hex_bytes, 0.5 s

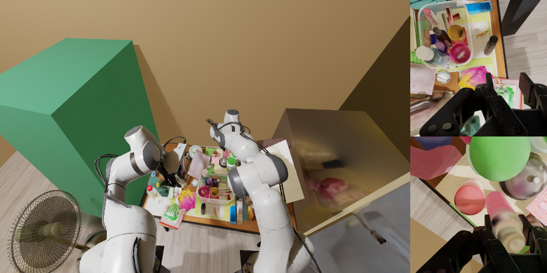R 170 1001 772, 0 100 0, -79 0 -61, 38. L -104 771 392, 42 90 -11, -25 0 -97, 39. Camera 1123, 1 75 66, 100 -2 0

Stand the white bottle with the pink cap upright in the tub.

89CA542FB7FE8007E2FD68008008008008008008C1
